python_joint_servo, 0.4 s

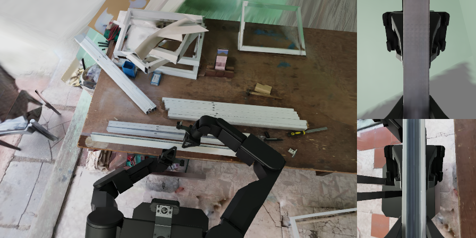R joints -85 32 93 -85 -113 36 71, 406 -48 278, -35 51 -78, 91 -2 -42, 19. L joints 28 -20 -60 80 -120 41 -55, 398 -3 260, 38 -42 82, 91 -1 -42, 19. Camera 43 -39 1297, 44 3 -90, 10 -99 2
right.servo_j([-1.483, 0.559, 1.618, -1.479, -1.968, 0.622, 1.241])
right.gripper.move(0.019)
left.servo_j([0.490, -0.346, -1.043, 1.397, -2.100, 0.721, -0.968])
left.gripper.move(0.019)

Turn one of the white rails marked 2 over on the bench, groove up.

right.servo_j([-1.483, 0.559, 1.619, -1.480, -1.968, 0.620, 1.241])
right.gripper.move(0.000)
left.servo_j([0.490, -0.350, -1.045, 1.401, -2.092, 0.713, -0.961])
left.gripper.move(0.049)
